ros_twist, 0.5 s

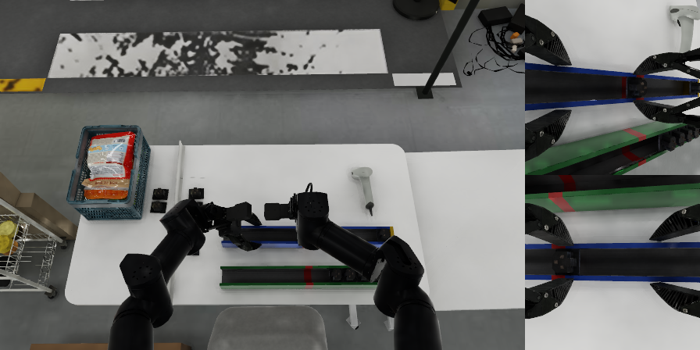R 494 -121 68, 0 0 -100, 100 -4 0, 51. L 499 21 47, -2 -62 -78, -100 3 0, 68. Camera 70 6 1362, 45 0 -90, -4 -100 -1

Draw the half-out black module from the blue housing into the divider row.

right_twist: {linear: {x: -0.006, y: -0.129, z: 0.000}, angular: {x: 0.01, y: 0.00, z: -0.01}}
right_gripper: {position: 0.094}
left_twist: {linear: {x: -0.005, y: -0.105, z: 0.045}, angular: {x: 0.00, y: -0.03, z: -0.01}}
left_gripper: {position: 0.072}
